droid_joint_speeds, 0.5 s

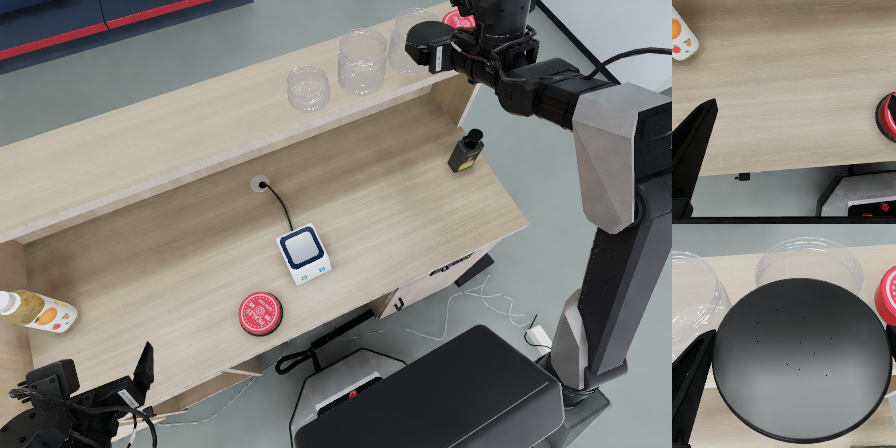R joints -8 107 -92 -7 4 -1, 573 -408 386, 92 -9 -38, -10 -100 -1, 100. L joints 0 79 -21 -37 -5 5, 345 314 260, 81 -11 -58, -13 -99 1, 106. Camera 152 27 846, 36 -20 -91, -48 -88 0

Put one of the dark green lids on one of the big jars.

[-0.01, 0.02, 0.00, -0.03, 0.01, 0.00, 0.44, 0.00, 0.00, 0.00, 0.00, 0.00, 0.00, 0.00]
